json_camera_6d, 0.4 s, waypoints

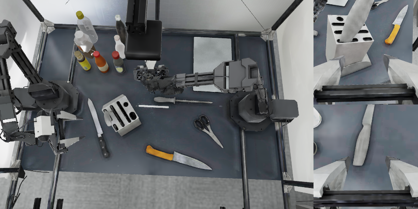R -25 -170 1012, -2 -43 90, 100 -3 0, 58. L -272 85 771, 84 -6 54, 22 95 -22, 61. Camera 1037, 0 -26 -96
{"right": {"position": [-0.025, -0.170, 1.012], "rotation": [-0.029, -0.903, -0.430, 0.999, -0.034, 0.004], "gripper": 0.058}, "left": {"position": [-0.272, 0.085, 0.771], "rotation": [0.499, -0.303, -0.812, 0.215, 0.951, -0.222], "gripper": 0.061}}

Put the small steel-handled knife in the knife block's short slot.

{"right": {"position": [-0.044, -0.191, 1.019], "rotation": [0.122, -0.897, -0.425, 0.987, 0.156, -0.048], "gripper": 0.058}, "left": {"position": [-0.269, 0.086, 0.764], "rotation": [0.494, -0.316, -0.810, 0.215, 0.947, -0.238], "gripper": 0.062}}
